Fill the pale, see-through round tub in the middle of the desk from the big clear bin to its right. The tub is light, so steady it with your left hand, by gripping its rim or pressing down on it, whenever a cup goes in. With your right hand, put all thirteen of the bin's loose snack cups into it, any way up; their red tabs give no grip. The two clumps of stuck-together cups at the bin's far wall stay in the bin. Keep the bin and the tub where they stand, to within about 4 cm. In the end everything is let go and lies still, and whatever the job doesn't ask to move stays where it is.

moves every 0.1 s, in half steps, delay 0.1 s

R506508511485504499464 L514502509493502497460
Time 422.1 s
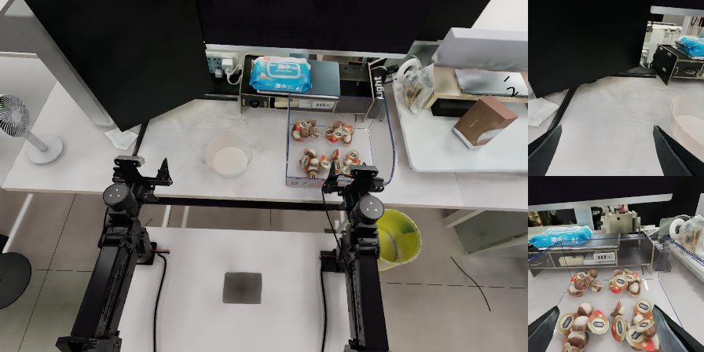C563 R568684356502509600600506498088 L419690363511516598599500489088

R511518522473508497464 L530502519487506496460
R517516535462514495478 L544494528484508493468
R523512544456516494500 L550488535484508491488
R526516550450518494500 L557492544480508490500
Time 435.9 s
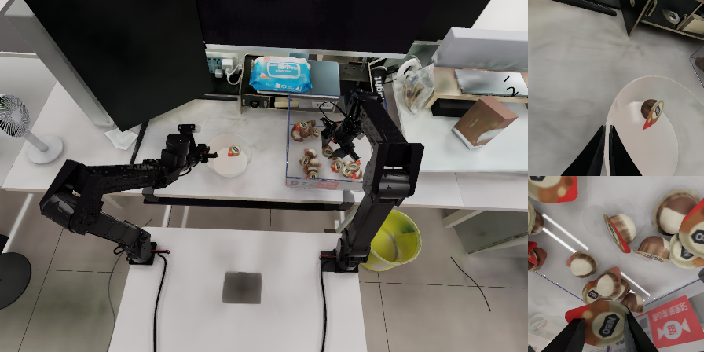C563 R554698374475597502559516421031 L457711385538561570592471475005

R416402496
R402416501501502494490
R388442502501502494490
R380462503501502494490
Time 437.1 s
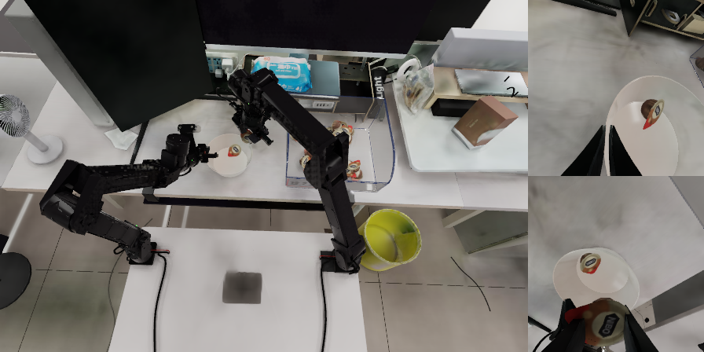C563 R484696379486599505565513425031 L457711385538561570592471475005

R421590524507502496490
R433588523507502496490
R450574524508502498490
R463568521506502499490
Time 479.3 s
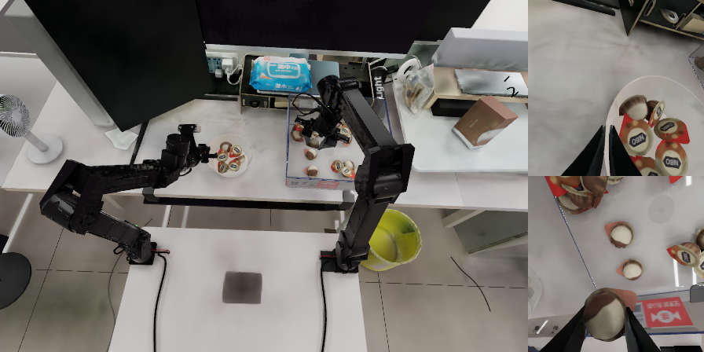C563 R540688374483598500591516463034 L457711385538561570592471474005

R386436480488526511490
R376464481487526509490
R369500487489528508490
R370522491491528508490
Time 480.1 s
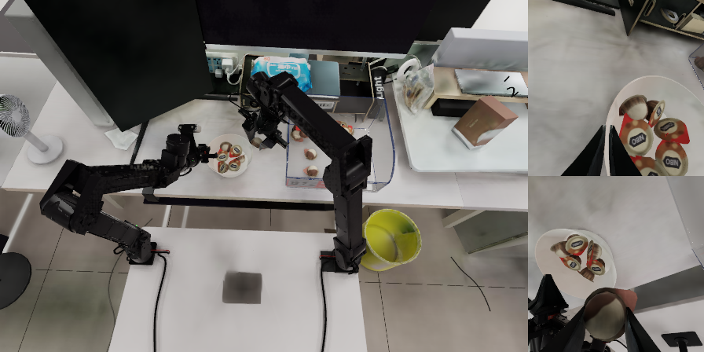C563 R493691370473596498575520437033 L457711385538561570592471474005

R405578504496526511490
R416576506496524511490
R436568508498518509490
R450560506499512506490
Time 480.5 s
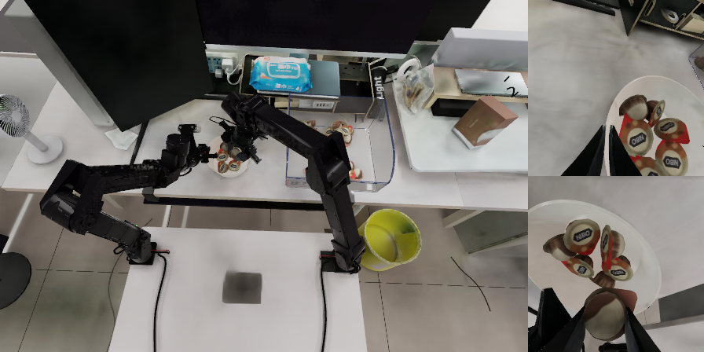C563 R477707370469595499565521427033 L457711385538561570592471474005

R466542505501506504490
R478530502
R490516502500502502514
R496506503500502500513
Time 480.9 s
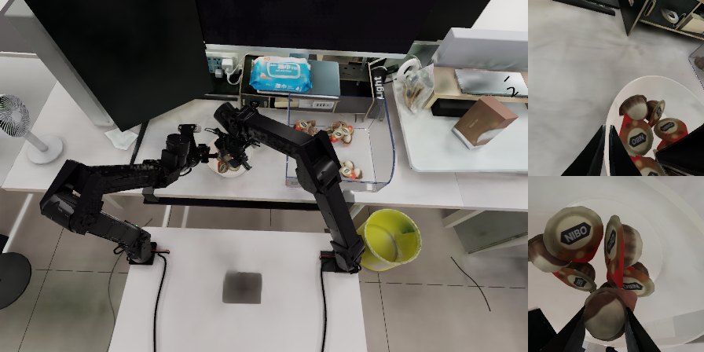C563 R472714371467594500563522425036 L457711385538561570592471474005

R498500502500500500509
hold
hold
hold
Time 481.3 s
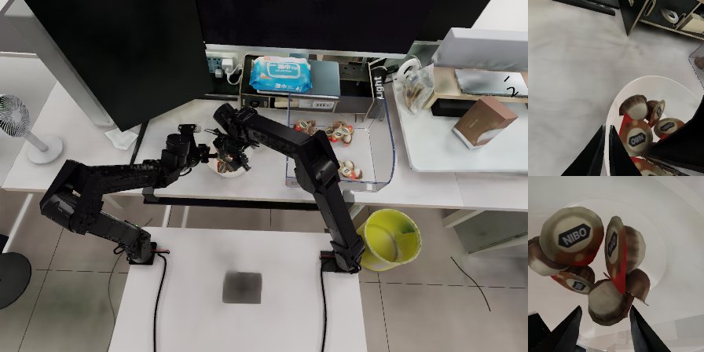C563 R472714371467594500562521425044 L457711385538561570592471474005

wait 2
R516468499
R528440497
R550404496501498496500
R564386496502492491500
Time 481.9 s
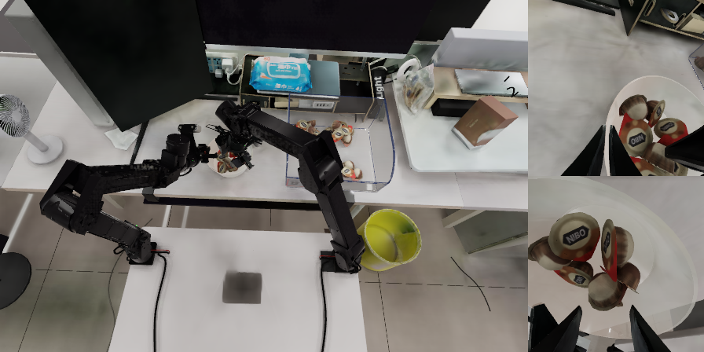C563 R478702371468595500563520425044 L457711385538561570592471474005

R590392491501488485509
R608404487501486484509
R626424486500486482505
R634438486501486484500
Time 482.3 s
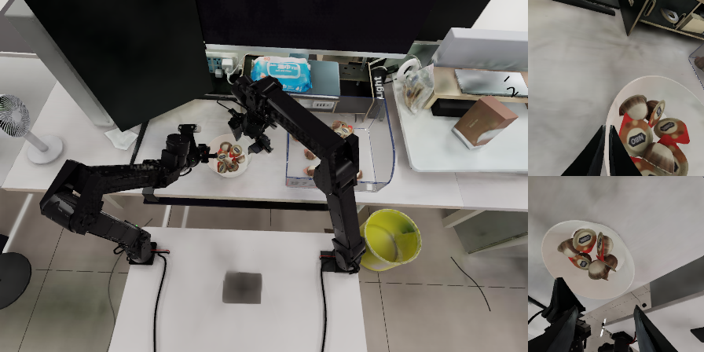C563 R494686370475597498568516429053 L457711385538561570592471474005

R642462486501486484500
R646480488499486484500
R644504488500484482500
R640522489501482484500
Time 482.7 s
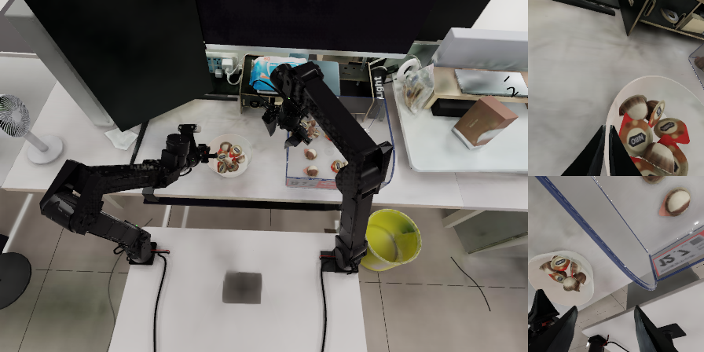C563 R522680368485599497574509433053 L457711385538561570592471474005

R625556492501482484500
R611582496503484485500
R580596501506484487500
R556596505506486489500
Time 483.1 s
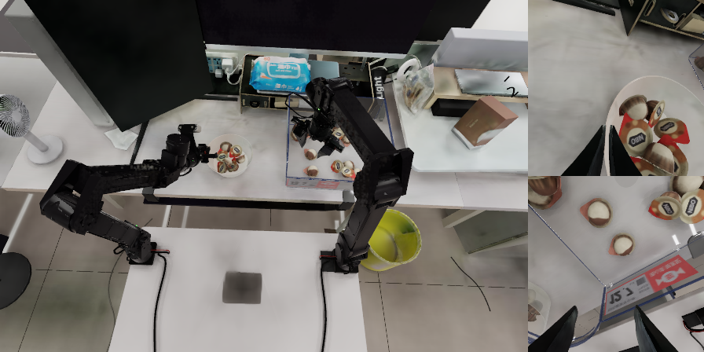C563 R546697366496600495580500440053 L457711385538561570592471474005

R528580509506488491500
R516562507507490493500
R505534507505494495500
R503514504
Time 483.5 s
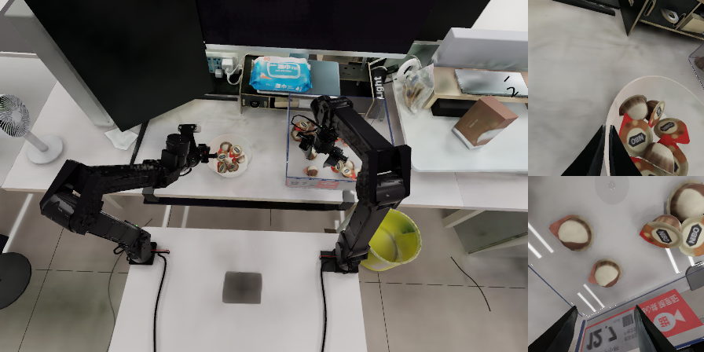C563 R549707366499600497582499443053 L457711385538561570592471474005

R500504502
hold
hold
hold
R498528500
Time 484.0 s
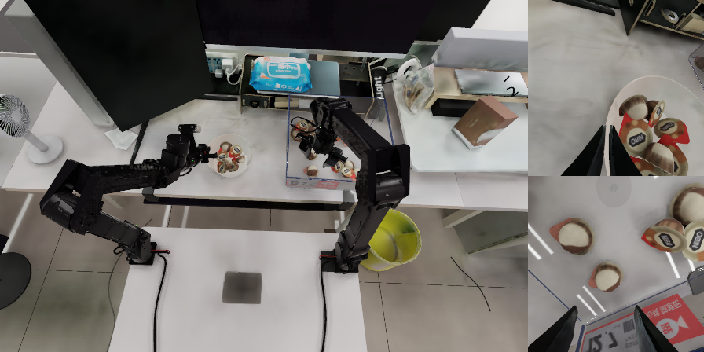C563 R549707367500600498583499444053 L457711385538561570592471474005

R494554503
R495564505
R497558507
R499542506
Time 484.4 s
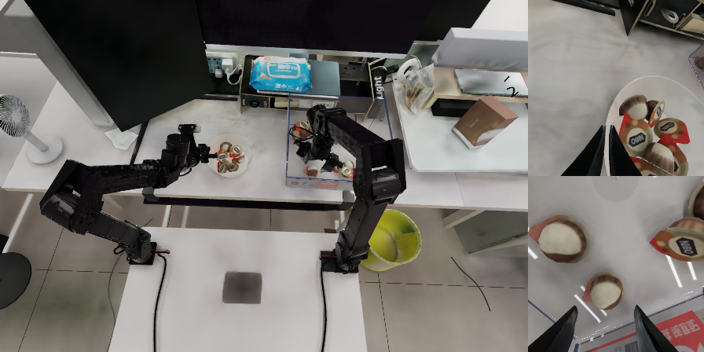C563 R548718366500600497583498444053 L457711385538561570592471474005

R499530504
R499514504500500502460
R500506502500500502460
R500502500500500500474
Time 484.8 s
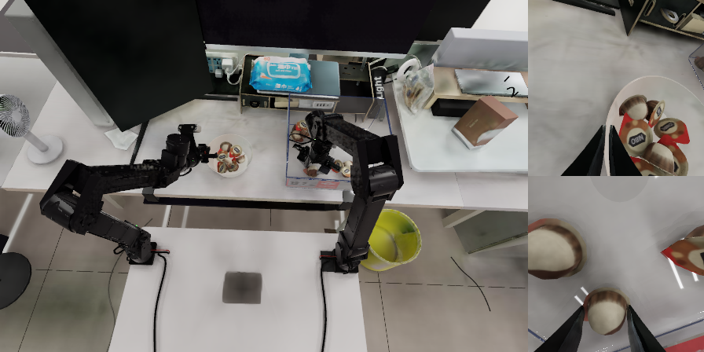C563 R548722367500600497583498445032 L457711385538561570592471474005

R500500500500502500482
R500500500500502500482
R500500500500500500482
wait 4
R500466500
R500434500502498502490
R498392498511490502490
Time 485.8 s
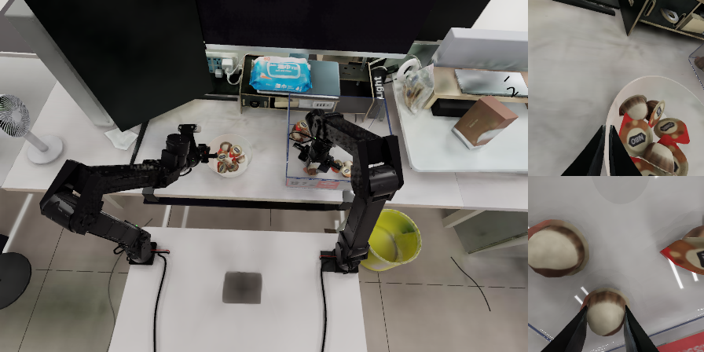C563 R548716368500600498583499445032 L457711385538561570592471474005

R495372497515484503490
R485362497517480505490
R476362494517478503490
R438386494517476503490
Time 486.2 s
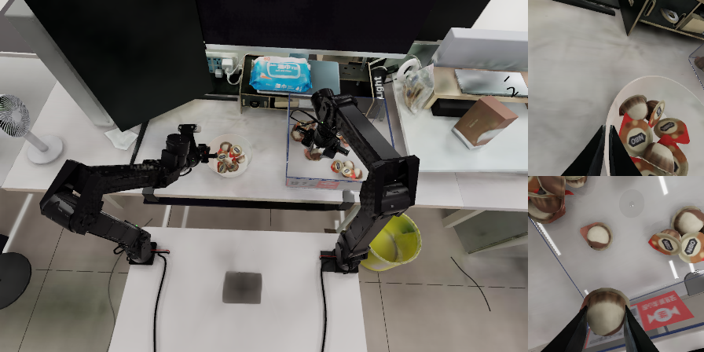C563 R545691369497599511589508454032 L457711385538561570592471474005

R405412496517476503490
R376456500519478504490
R364484504519482504490
R363520519521484504490
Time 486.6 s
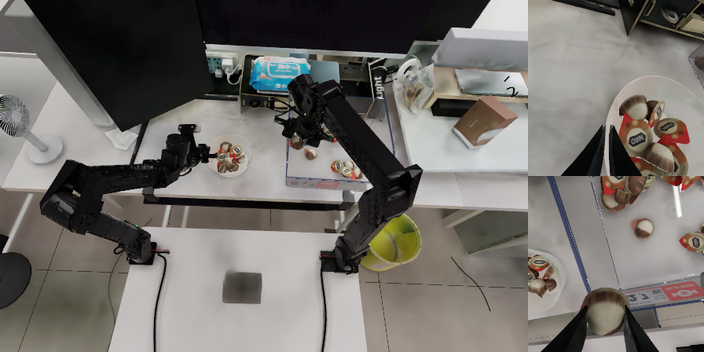C563 R523680368492597521595514473031 L457711385538561570592471474005

R368538532524486506490
R380562544525486505490
R388576551526484507490
R403582554524482508490
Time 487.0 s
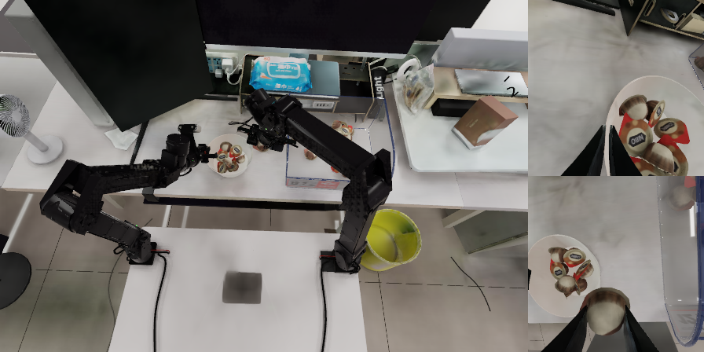C563 R499692374487594532597519486031 L457711385538561570592471474005

R415580555524482508490
R436570549522486506490
R450560545517490505490
R466542535511494504490
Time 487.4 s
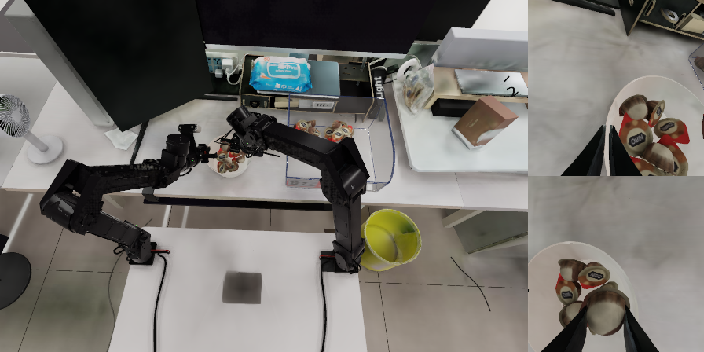C563 R487709382481590540597522497031 L457711385538561570592471474005

R476530525507498503490
R487512515507498503514
R492500510505500503513
R493494507504500501509
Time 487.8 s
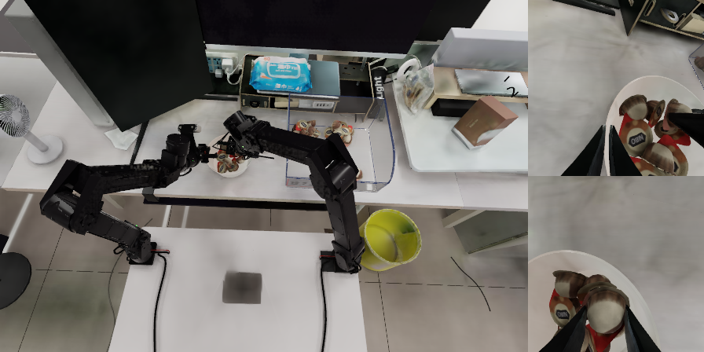C563 R485714384480589541597523498042 L457711385538561570592471474005

R495494505
R495494505
R497496505
R499496504
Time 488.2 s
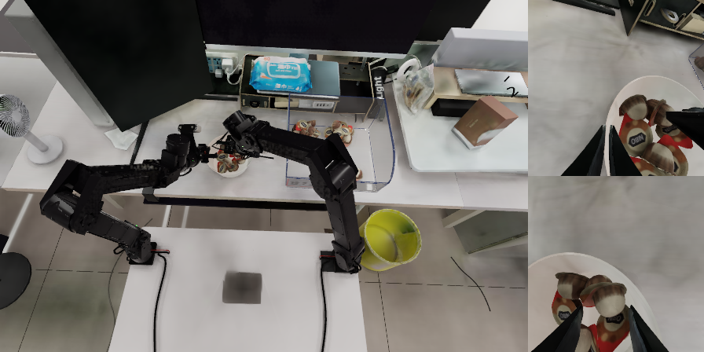C563 R484713385480589542597523498042 L457711385538561570592471474005

R498498502
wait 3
R510474490
R522448479
R545418469494508499500
R562404463485518499500
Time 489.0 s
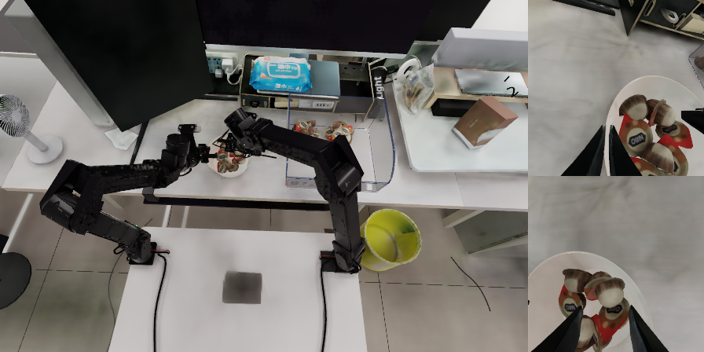C563 R489702382481589542597523496042 L457711385538561570592471474005

R584404463477526496511
R595408465473530497511
R610420470471532498506
R617430473471532496500
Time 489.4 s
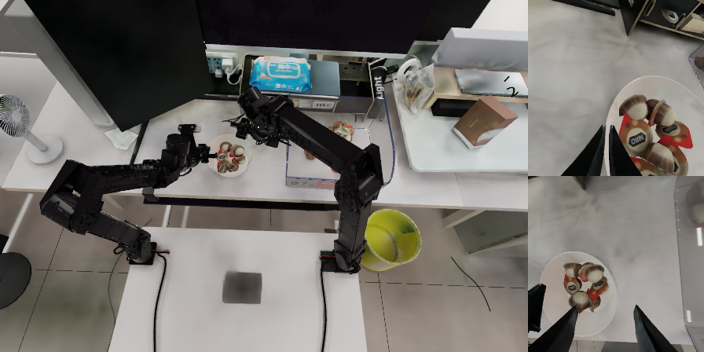C563 R503685378487593534595521478053 L457711385538561570592471474005

R628452489471532496500
R632472499471530498500
R631514511471528498500
R620546517471526498500
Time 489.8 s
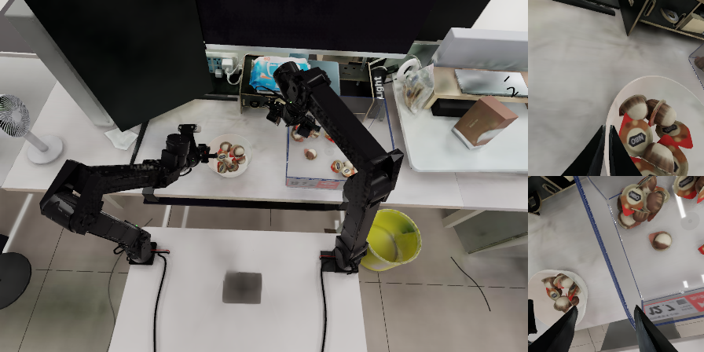C563 R529678380495597522588515454053 L457711385538561570592471474005

R599582515471526498500
R584600510473526499500
R556604507478524500500
R536600507480522502500
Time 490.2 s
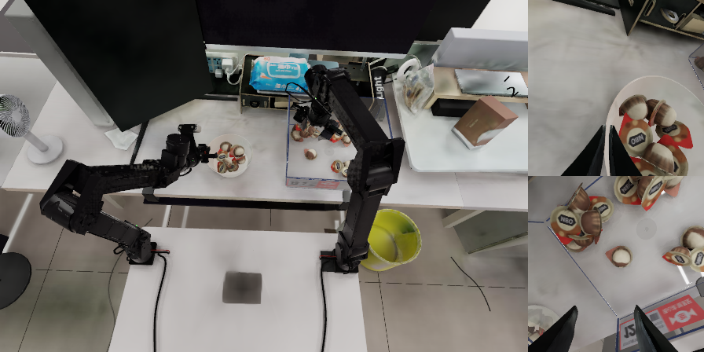C563 R546695383500600505579503439053 L457711385538561570592471474005

R519580502484518501500
R508562498488516502500
R503532495494510501500
R499512494496506501500
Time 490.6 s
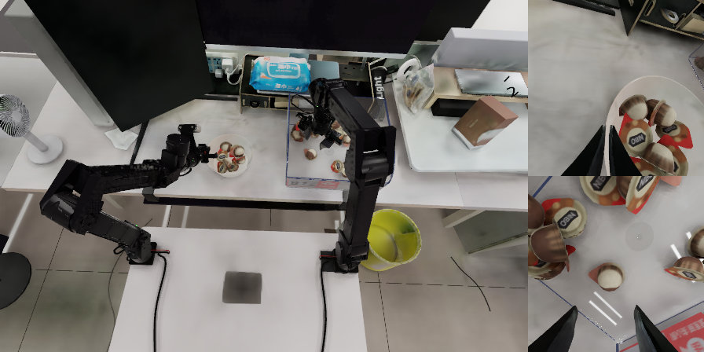C563 R548708384500600499574499432053 L457711385538561570592471474005

R501502494
R500502492
R500502492
R500502492
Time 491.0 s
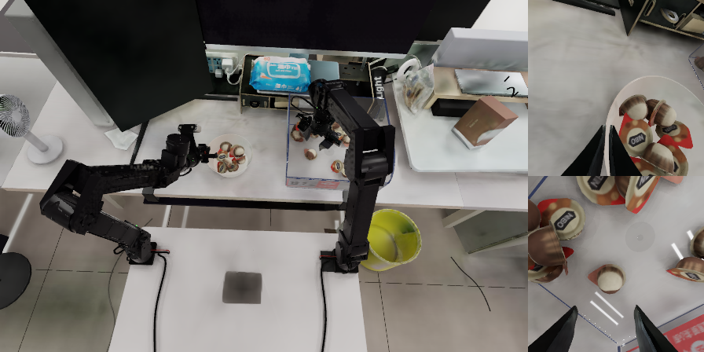C563 R548708384500600499573499432053 L457711385538561570592471474005

R501502494
R501502494
R499502496
hold
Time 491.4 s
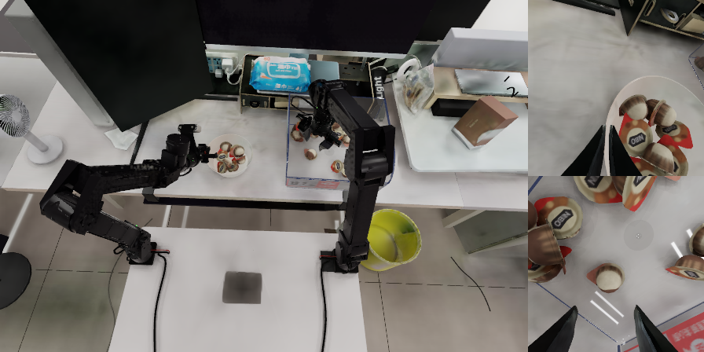C563 R548708384500600498573498431053 L457711385538561570592471474005

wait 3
R500526500
R500552500
R499560504
R498552509
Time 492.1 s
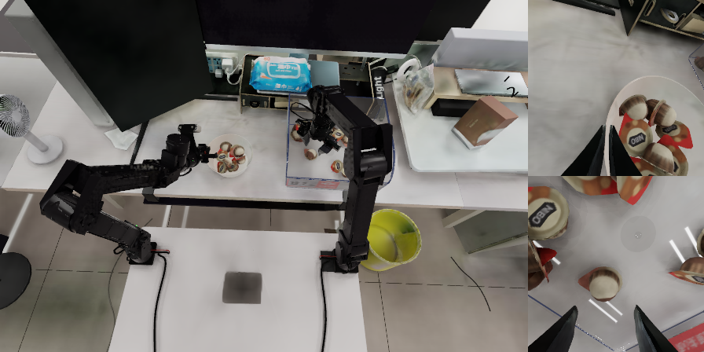C563 R549717382500600495573497431053 L457711385538561570592471474005

R498538511
R498528509
R497514507502500502460
R499504506502500502460
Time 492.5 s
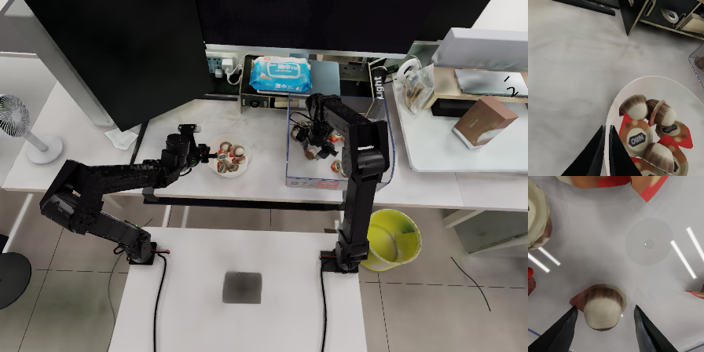C563 R548722383500600496573497431039 L457711385538561570592471474005

R499500504502500502474
R499500504502500500480
R499498504502500500480
R501498504502500500480
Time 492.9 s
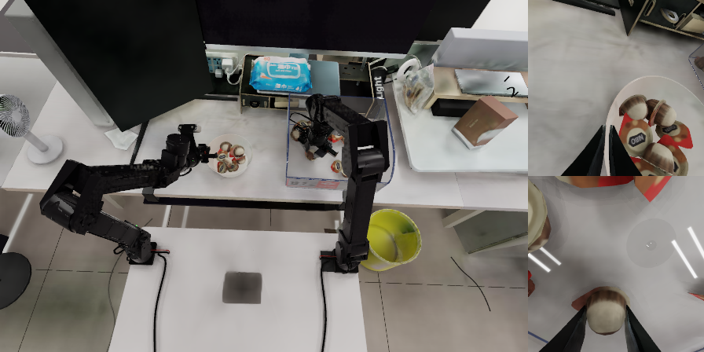C563 R548722383499600496572498431034 L457711385538561570592471474005

hold
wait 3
R498466500
R498434500
R493396497499506506490
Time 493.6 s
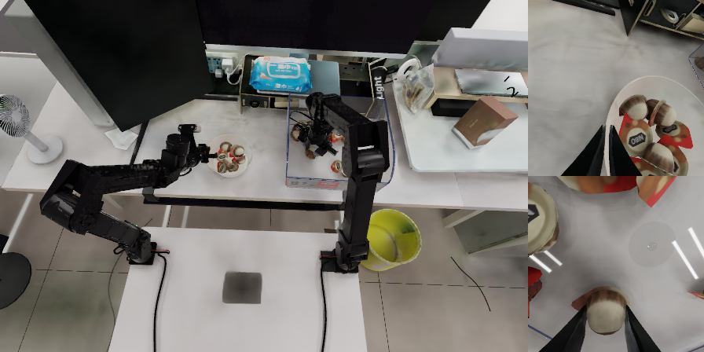C563 R548717384499600498572499431034 L457711385538561570592471474005

R490376492498510511490
R473366487494512513490
R460366483494514513490
R427390480492514514490
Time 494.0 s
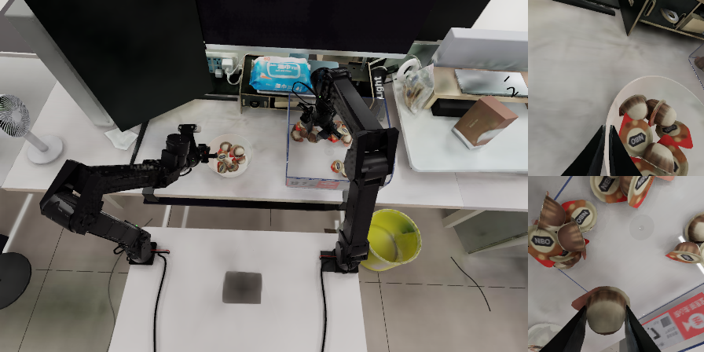C563 R544691386493600500567505426034 L457711385538561570592471474005

R400414477491514514490
R373456476489514514490
R363482476491514514490
R358504481492516512490
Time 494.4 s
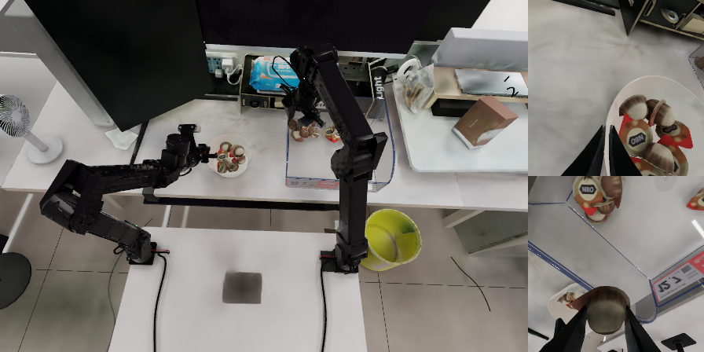C563 R521679383485599499562508422034 L457711385538561570592471474005

R356512485494518513490
R361526488494518513490
R364536494495518515490
R373556496497516515490
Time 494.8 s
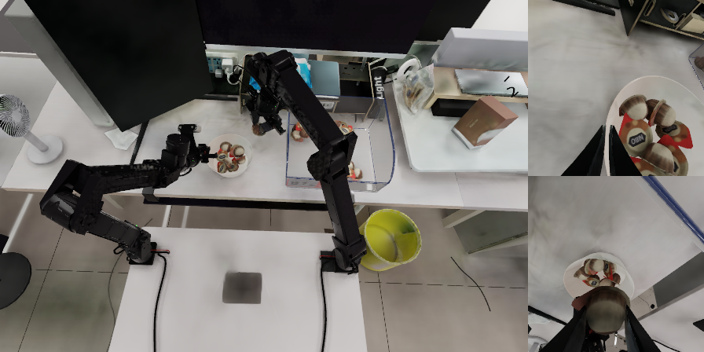C563 R494684381478597498554511417034 L457711385538561570592471474005

R377570498497516515490
R394582502499516515490
R411590503498516513490
R434580507500512512490
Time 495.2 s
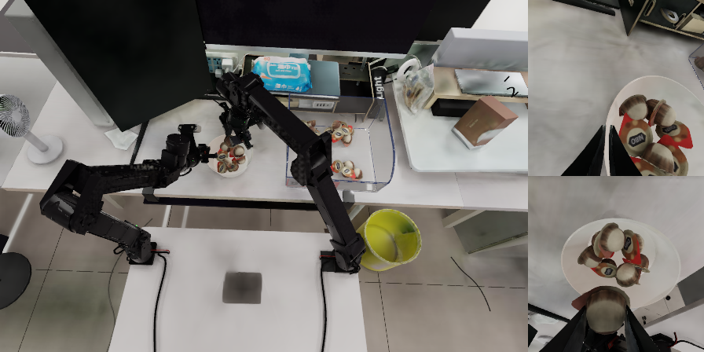C563 R474700380471596499546513412033 L457711385538561570592471474005

R449570510500508510490
R465550507502504508490
R474540503
R484520501500500502514
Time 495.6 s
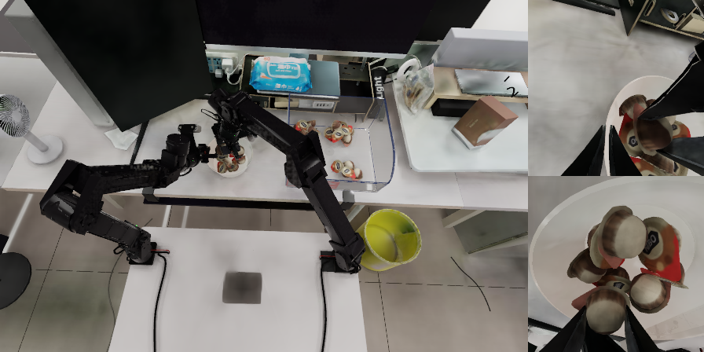C563 R467712381468595500542515411033 L457711385538561570592471474005

R492508500498500502513
R498502498498500502509
hold
hold
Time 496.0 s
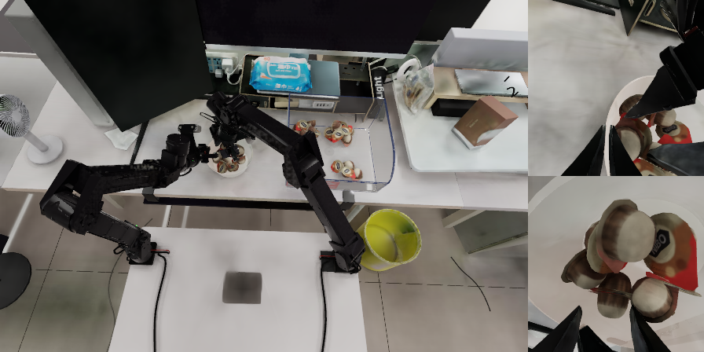C563 R466713381468595500542514410044 L457711385538561570592471474005

R498496500
R498496500
hold
hold
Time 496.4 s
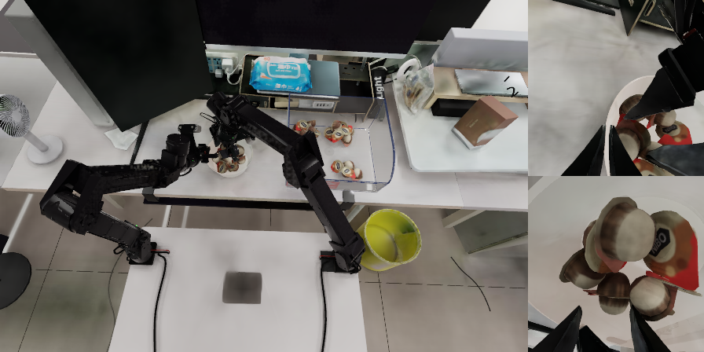C563 R466713380467594500542514410044 L457711385538561570592471474005

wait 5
R518472498
R536444497
R569416497503508493500
R591408494504512489500
